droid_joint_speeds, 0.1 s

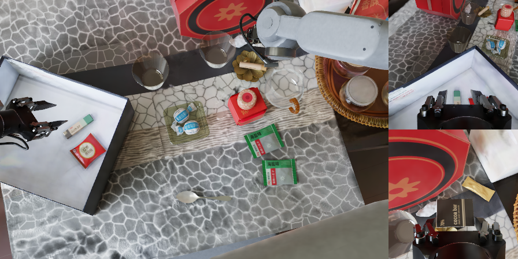R joints 8 46 -80 75 139 -10 45, 557 -319 95, 30 -14 -94, -42 -91 0, 70. L joints 38 -50 -3 -75 2 18 67, 510 209 155, 19 -57 -80, -95 -33 1, 45. Camera 124 11 1200, 24 -8 -97, -31 -95 0

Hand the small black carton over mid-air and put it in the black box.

[0.13, -0.02, -0.14, 0.27, -0.38, -0.27, -0.18, 0.38, -0.33, -0.16, 0.27, 0.15, 0.15, -0.12, 0.26, 0.02]
